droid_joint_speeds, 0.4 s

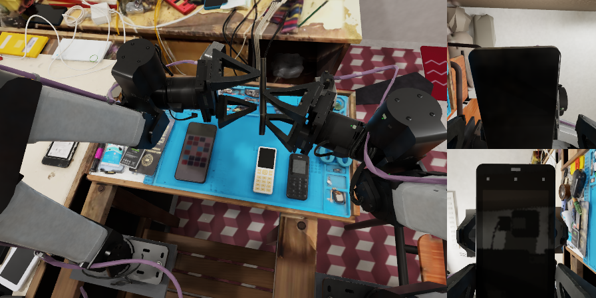R joints 19 87 23 60 -52 90, 282 -12 205, 32 95 -4, -7 -2 -100, 61. L joints -11 100 33 65 70 -91, 310 25 205, 14 -99 -1, 3 0 100, 86. Camera 51 -2 560, 37 14 -92, 17 -98 -8

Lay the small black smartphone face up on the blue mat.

[0.12, -0.34, 0.10, -0.85, 0.27, -0.19, 0.47, 0.37, -0.13, -0.10, -0.02, 0.10, 0.00, 0.03]
